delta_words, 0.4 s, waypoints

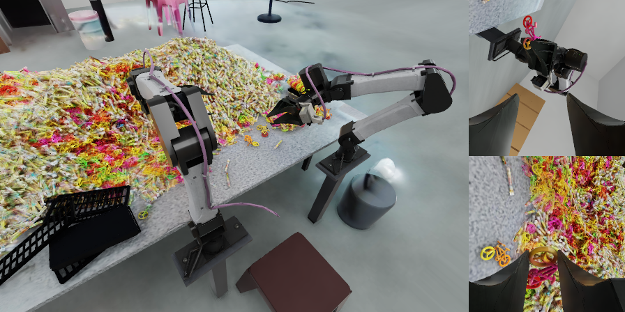R 139 499 666, -83 40 -39, -49 -86 16, 31. L -81 405 617, 72 40 56, 5 -84 54, 54. Camera 686, 0 72 69, 100 0 0

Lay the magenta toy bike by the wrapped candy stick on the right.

R right 48 down 43 away 13 tipaway 9 cw 7 tipright 25 close 6 L down 5 near 7 tipnear 1 ccw 1 tipright 1 open 1
